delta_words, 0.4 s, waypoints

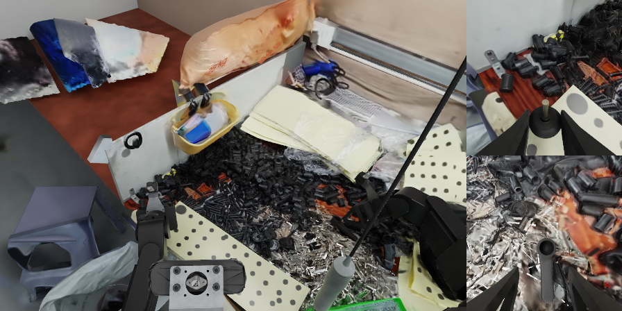R 367 776 529, -49 82 29, 75 23 62, 51. L -187 787 546, -10 60 80, 99 -4 15, 32. Camera 855, 2 71 70, 100 -3 0

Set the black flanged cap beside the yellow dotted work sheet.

R right 2 down 3 near 1 tipaway 0 open 1 L left 33 down 41 away 20 tipnear 1 tipleft 1 close 32
